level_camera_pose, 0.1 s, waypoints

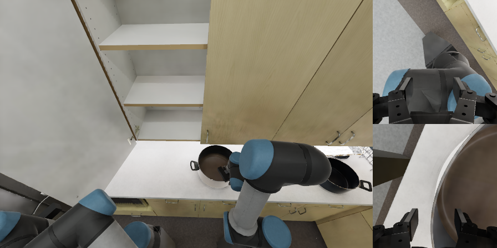R 260 1021 419, 0 100 -1, -40 1 91, 45. L -373 647 60, 12 99 5, 63 -11 77, 50. Camera 1161, -2 73 68, 100 2 0
R565755355500600499460501591045 L407662265512599505563489577050

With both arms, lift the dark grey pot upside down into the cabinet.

R565749355500600500459500591045 L408665269516598506564485576050
